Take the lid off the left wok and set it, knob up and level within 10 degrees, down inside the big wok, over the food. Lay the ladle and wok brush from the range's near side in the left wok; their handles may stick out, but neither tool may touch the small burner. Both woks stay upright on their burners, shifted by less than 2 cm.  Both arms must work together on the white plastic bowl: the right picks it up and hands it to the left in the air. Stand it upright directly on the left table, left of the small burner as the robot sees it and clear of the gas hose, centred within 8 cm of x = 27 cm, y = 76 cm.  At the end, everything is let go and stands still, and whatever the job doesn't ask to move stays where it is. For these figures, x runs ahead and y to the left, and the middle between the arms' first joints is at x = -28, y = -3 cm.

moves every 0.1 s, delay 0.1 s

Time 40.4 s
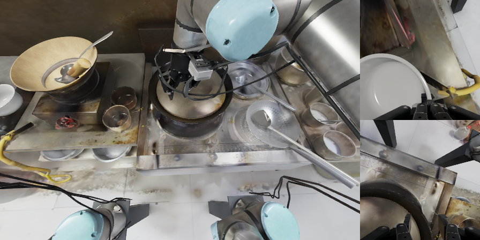C561 R500596325484598493409482463045 L300631330506599516469517407003

L501574552
L503575535
L504569520
L503563510
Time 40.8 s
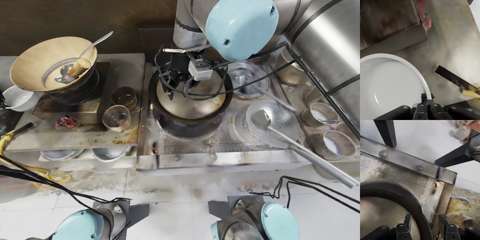C561 R499596325484598493409482463045 L299646344505599516470517406003

L502551505
L502541502
L501527501
L501517501
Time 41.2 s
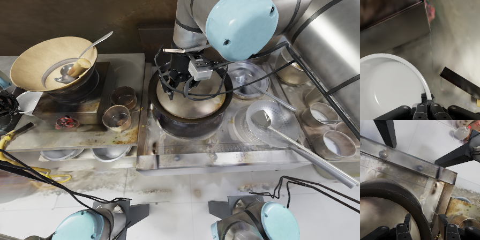C561 R499596325484598493409482463045 L300661346505599516470517406003

L501509501
L500505501
L500502501
hold
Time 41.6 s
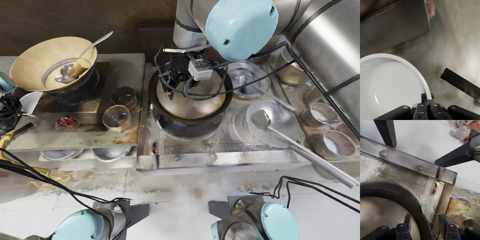C561 R499596325484598493409482463045 L300664346505599516470517406003

hold
hold
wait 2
L500499500501500500540
L500498500501500500540
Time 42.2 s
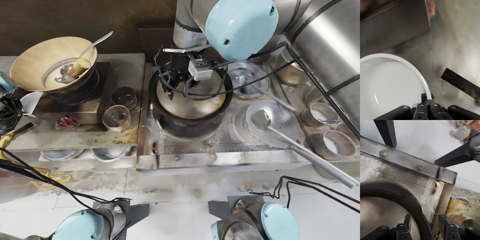C561 R499596325484598493409482463045 L300664346505599516470517406003

L499487498500500500540
L499476495500500500540
L498455490500500500530
L497438487500500501514
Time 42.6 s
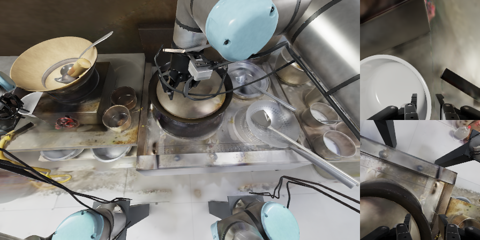C561 R499596325484598493409482463045 L300662346506599516470517406037

L498428478
L500423471
L503428465
L505435462
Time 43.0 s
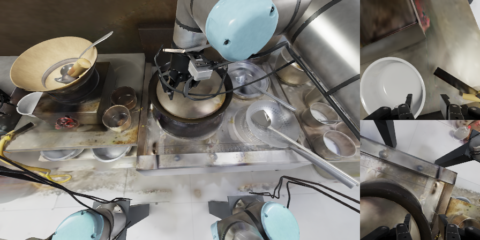C561 R499596325484598493409482463045 L300647342505599516470517406045

L506446464
L506456467
L504469477
L503480485
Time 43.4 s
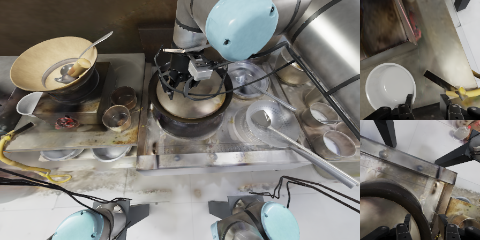C561 R499596325484598493409482463045 L301633333505599516470517406045

L501489491
L501494495
L500497497
L500498498
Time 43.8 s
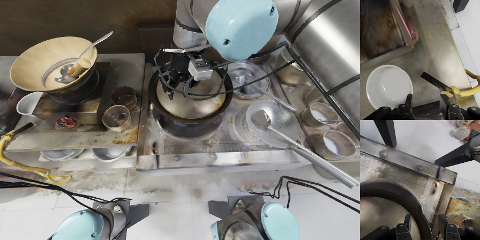C561 R499596325484598493409482463045 L302630330505599516470517406045

hold
hold
hold
hold
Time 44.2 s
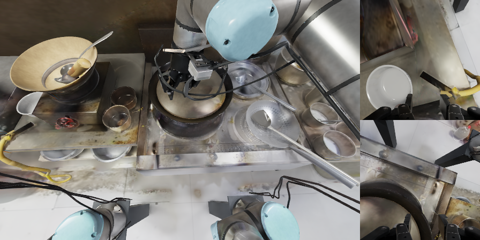C561 R499596325484598493409482463045 L302629330505599516470517406045

hold
hold
hold
hold
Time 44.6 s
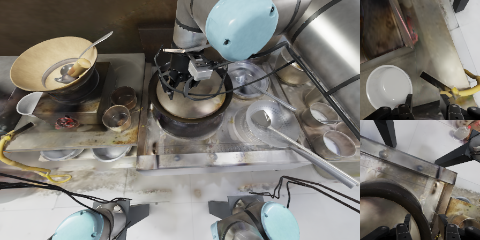C561 R499596325484598493409482463045 L302629330505599516470517406045

hold
hold
hold
hold
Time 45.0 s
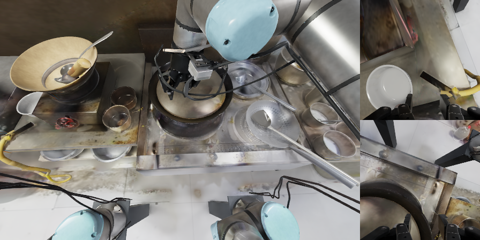C561 R499596325484598493409482463045 L302629330505599516470517406045

hold
hold
hold
hold
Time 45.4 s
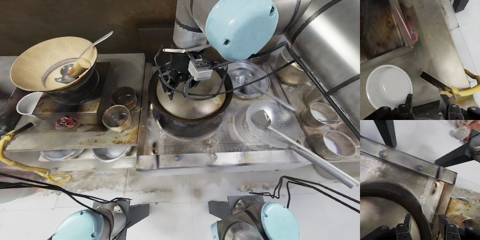C561 R499596325484598493409482463045 L302630330505599516470517406045

done
